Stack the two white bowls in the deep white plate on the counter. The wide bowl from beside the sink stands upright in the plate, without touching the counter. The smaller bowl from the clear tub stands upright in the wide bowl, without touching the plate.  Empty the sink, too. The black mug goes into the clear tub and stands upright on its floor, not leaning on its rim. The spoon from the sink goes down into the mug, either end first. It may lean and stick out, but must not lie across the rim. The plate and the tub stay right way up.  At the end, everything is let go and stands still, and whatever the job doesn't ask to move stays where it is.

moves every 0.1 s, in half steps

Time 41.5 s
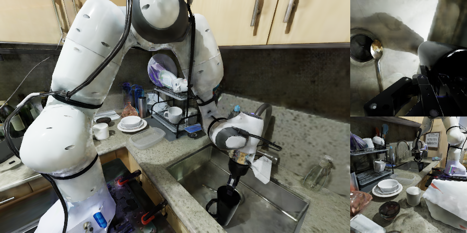C525 R562639351494600492439490421008e486489346

R497448532511514493493
R487426548515518492493
R468416560515518492493
R447412566515518494493
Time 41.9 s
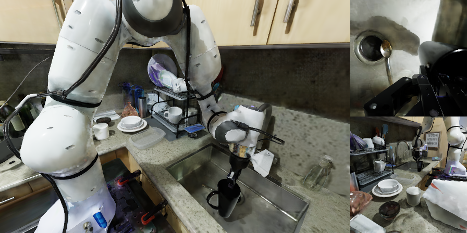C525 R563632356498600496433495426008e482485345

R426416564514516497493
R414420559512514499493
R405426552510510501493
R400430547508508501493
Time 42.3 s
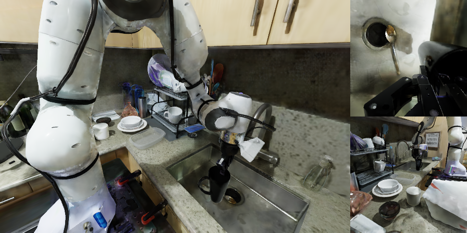C525 R555623364499600499429499430008e473478343

R398436543504506502493
R398438541
R400442543500500502493
R402444545
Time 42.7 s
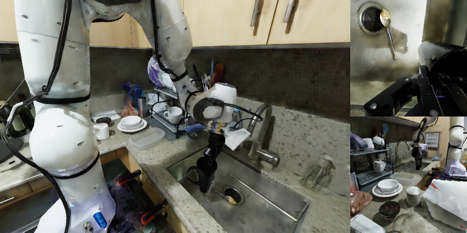C525 R542617371498600499428498431008e463473340

R404446546500498504493
R407448548
R411450552498498502493
R415450555498496502493
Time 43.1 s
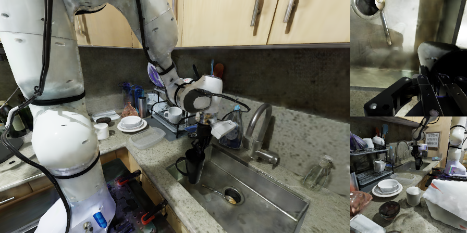C525 R531611379496600498428496430008e455470337

R418452559
R422454563498496502493
R426456564
R430458564498496502493
